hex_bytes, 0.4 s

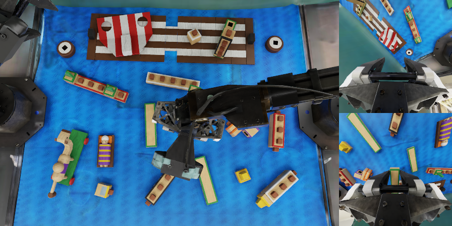R 39 577 86, -6 100 -1, -96 -5 28, 31. L -270 448 297, 34 90 28, -71 44 -55, 62. Camera 678, 0 98 20, 100 0 0

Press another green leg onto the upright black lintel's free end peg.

4727865937727ED7FCFD9800800800800800800000
